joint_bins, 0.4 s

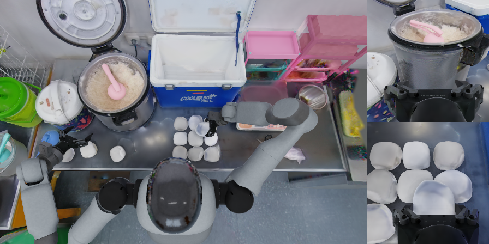R joints -126 -58 49 109 69 -7 -22, 382 -158 62, 1 34 -94, 100 -1 1, 85. L joints 142 -53 -114 -121 -52 34 51, 303 472 286, 77 -29 -57, -37 -93 -2, 102. Camera -12 -14 1308, 33 -1 -94, 1 -100 1

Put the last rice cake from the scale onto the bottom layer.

125 130 131 127 126 126 128 198 128 128 128 128 128 128 128 255
